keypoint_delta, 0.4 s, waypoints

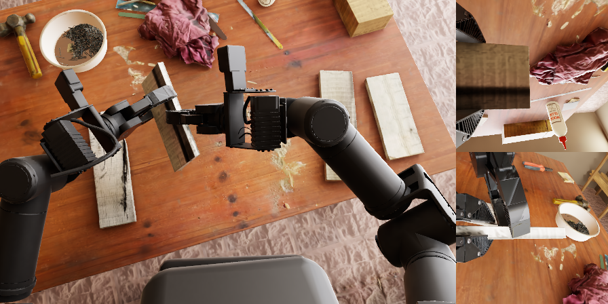R -121 714 278, -72 63 28, 69 64 34, 17. L -152 732 321, 54 58 61, 62 -76 19, 83. Camera 868, -1 96 27, 100 2 0

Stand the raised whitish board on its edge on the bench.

R499499499513512507489490495 L500499500515482504484520495
